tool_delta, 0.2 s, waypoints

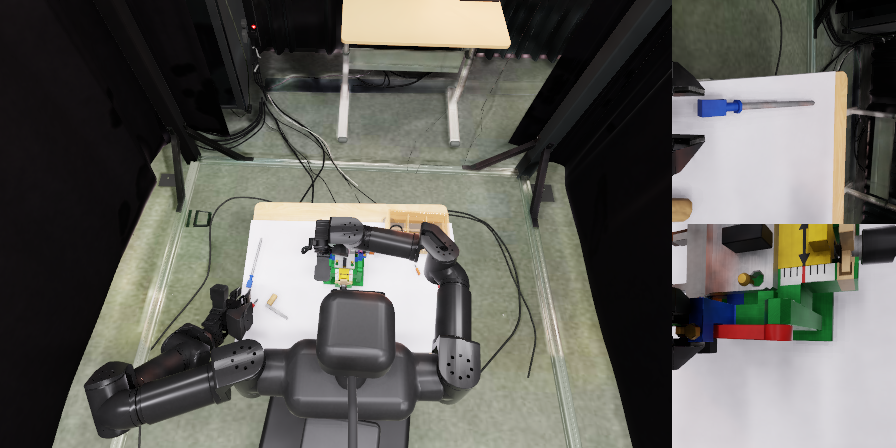R -23 1210 533, 1 97 26, -100 0 6, 9. L -314 1288 392, 22 59 78, 97 -11 -20, 30. Camera 1337, 1 89 46, 100 -1 0

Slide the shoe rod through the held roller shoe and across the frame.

R500500500500500500491 L497499502506505503499
